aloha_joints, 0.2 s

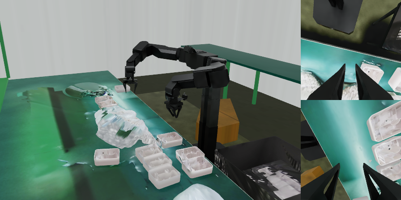R joints -95 43 110 -90 -84 26 62, 464 -192 123, 6 15 -99, 96 -29 2, 59. L joints 99 -60 -113 117 -53 -67 57, 331 306 110, -17 -4 -99, -27 96 0, 25. Camera 998 1680 765, -33 -88 -34, -94 35 0
[1.726, -1.045, -1.969, 2.043, -0.918, -1.171, 1.002, 0.25, -1.659, 0.748, 1.913, -1.573, -1.474, 0.451, 1.089, 0.59]

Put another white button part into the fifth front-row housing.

[1.726, -1.045, -1.969, 2.043, -0.918, -1.171, 1.002, 0.26, -1.652, 0.767, 1.910, -1.611, -1.481, 0.427, 1.085, 0.60]
